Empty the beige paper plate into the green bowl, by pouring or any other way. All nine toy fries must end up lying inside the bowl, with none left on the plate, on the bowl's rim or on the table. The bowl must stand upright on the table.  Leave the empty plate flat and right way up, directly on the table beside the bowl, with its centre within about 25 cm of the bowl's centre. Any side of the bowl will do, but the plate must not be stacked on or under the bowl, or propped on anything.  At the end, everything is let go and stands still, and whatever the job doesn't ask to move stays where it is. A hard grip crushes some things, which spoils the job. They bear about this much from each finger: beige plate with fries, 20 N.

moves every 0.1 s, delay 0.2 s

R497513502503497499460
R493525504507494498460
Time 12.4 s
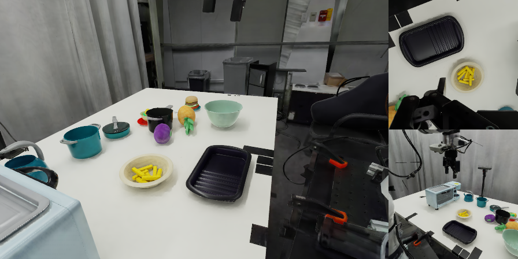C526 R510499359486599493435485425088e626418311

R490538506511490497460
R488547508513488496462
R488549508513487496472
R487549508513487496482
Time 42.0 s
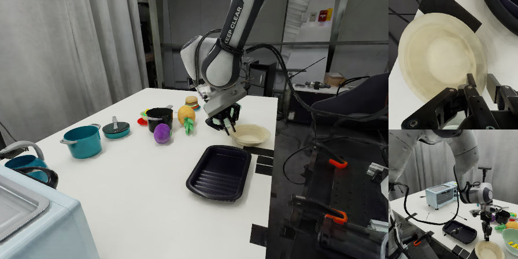C526 R528591423541590512412543478022e560442362

R498520491500499493500
R498520490499499494500
R500518491499499496500
R502516492499499497500
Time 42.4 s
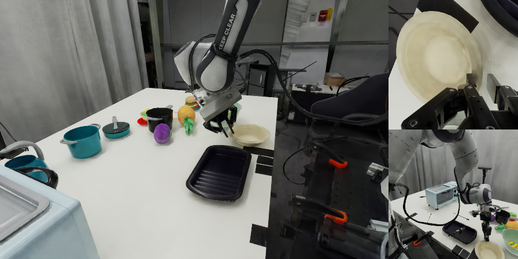C526 R527593423546588513415548479022e557445362

R504513492
R505512491
R505512490
R505512490
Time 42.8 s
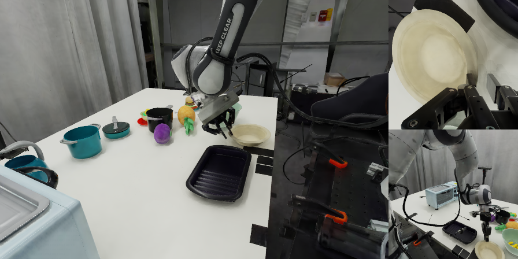C526 R526594423547587514415549479022e555447362

R504511490
R503509492
R501505494
R500501497
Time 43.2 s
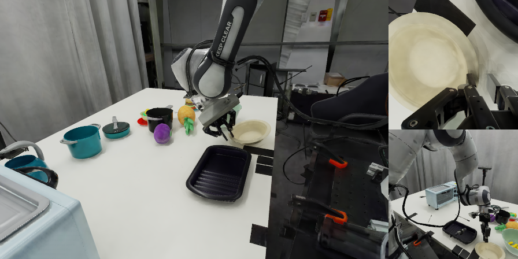C526 R527596422548586514416550478022e555448363

hold
R500497501
R500497501
R500497501
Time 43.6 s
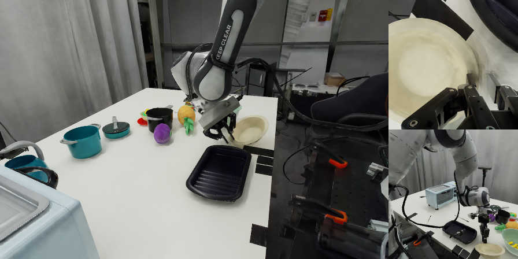C526 R527598420549586513417551478022e554449363

R500497501
R500497501
R499497500
R499498500
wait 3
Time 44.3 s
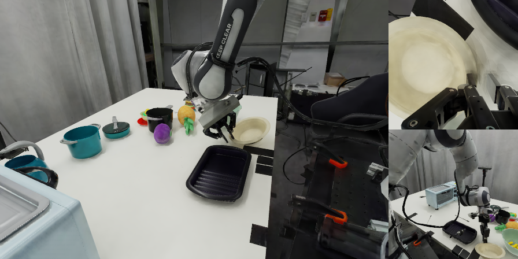C526 R527597421548587513416550478022e555448363

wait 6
R502499499
R502497499
R502494500
R503490500
R503486500
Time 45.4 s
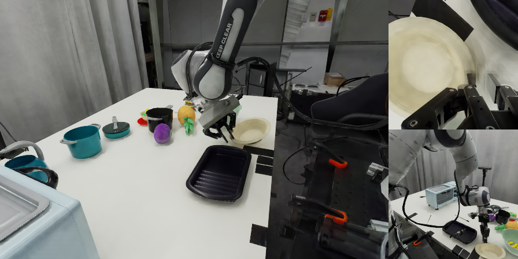C526 R527597421548587513416550478022e555448363

R504484500
R502478499
R500474499499499501500
R495463500498498503540
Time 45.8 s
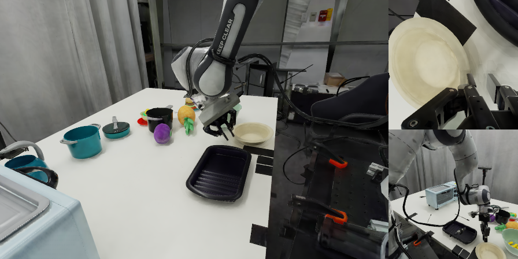C526 R527594421548587513416550479022e556446362

R491453501497498504540
R489443506496496506540
R487436510496495508540
R489435518495494509540
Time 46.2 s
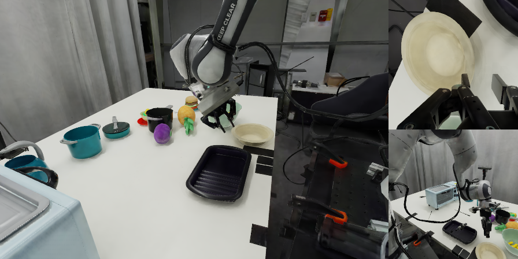C526 R525584423546587515416549477040e560441360

R492436524494493509533
R494439530493493509523
R493442535493492509514
R492448534494493509505
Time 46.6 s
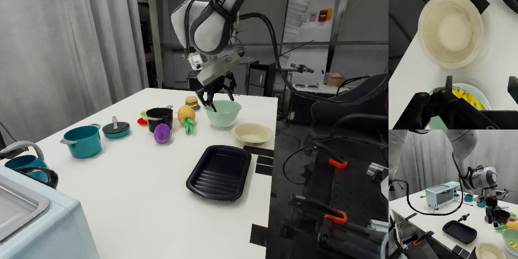C526 R522565430539591516414542470077e569433356

R490454532494493508500
R490472519495495505500
R490487508496497504500
R490498500496499502500
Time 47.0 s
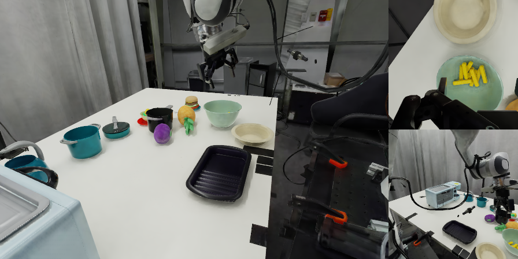C526 R523550441531594516414535464086e575428355

R490503497496499502500
R490503498496500502500
R491503499497500502500
R493502501
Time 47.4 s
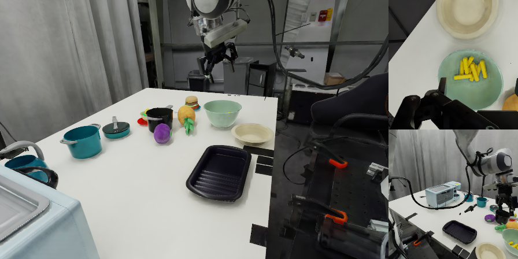C526 R522546443529594515414533461087e576428355

R495503502
R496503502
R498503502
R499502501
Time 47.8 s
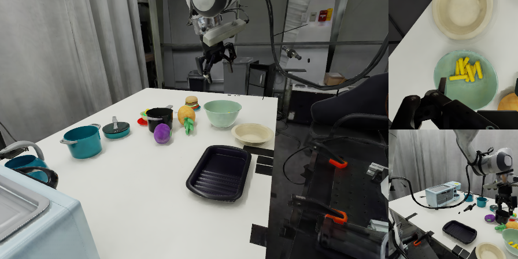C526 R521546442528595513414531460087e576428356

hold
hold
hold
hold
